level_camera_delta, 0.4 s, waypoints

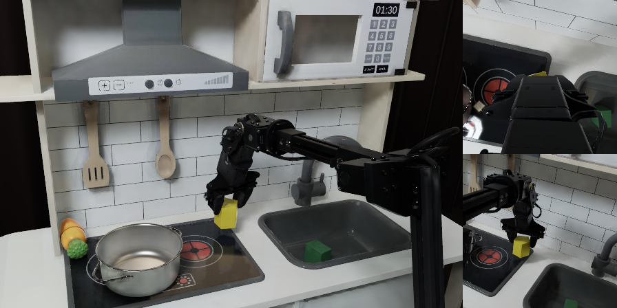R 7 359 678, -19 94 30, 83 -1 56, 38. Camera 419, 1 37 93, 100 -4 0

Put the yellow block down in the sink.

R652520545499493500462
